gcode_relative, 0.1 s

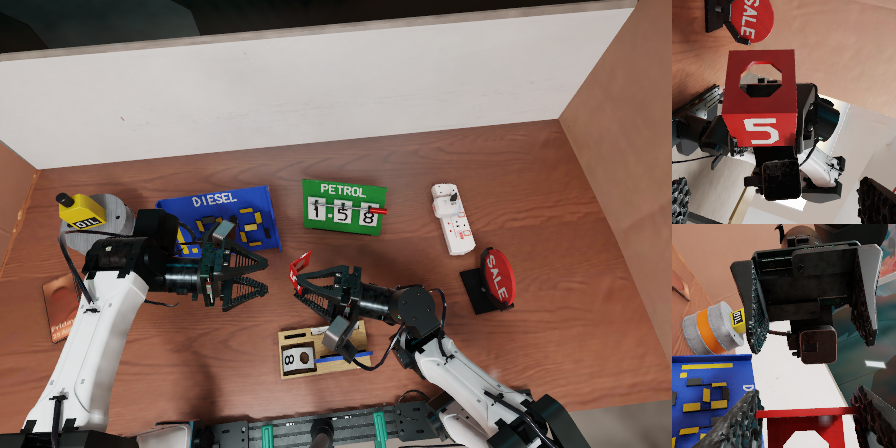R 232 -2 280, 27 95 16, 23 -22 95, 43. L 250 68 301, -6 -97 -22, 21 -22 95, 76. Camera 49 -50 878, 45 -3 -89, -10 -99 -2

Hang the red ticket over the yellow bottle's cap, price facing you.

T1 G91 G1 X0.0 Y0.0 Z0.0 A0.1 B0.2 C-0.2 S32.3
T2 G91 G1 X0.0 Y0.0 Z0.0 A0.0 B0.0 C0.0 S74.9
